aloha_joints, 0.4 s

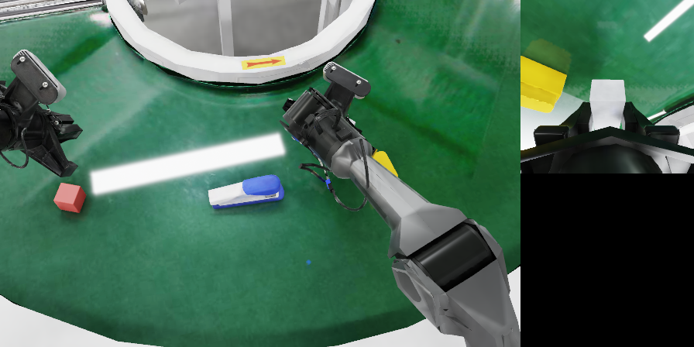R joints 24 134 -114 -30 65 77, 506 -167 72, 39 -34 -86, 65 76 0, 31. L joints 5 108 -95 -31 57 72, 476 248 194, 49 -39 -78, 77 60 19, 5. Camera 35 6 829, 47 -4 -88, -9 -100 0
[0.079, 1.887, -1.654, -0.547, 0.991, 1.255, 0.06, 0.425, 2.335, -1.982, -0.525, 1.140, 1.352, 0.37]

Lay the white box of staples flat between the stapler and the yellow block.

[0.079, 1.887, -1.654, -0.547, 0.991, 1.255, 0.06, 0.508, 2.288, -1.894, -0.563, 1.150, 1.455, 0.30]
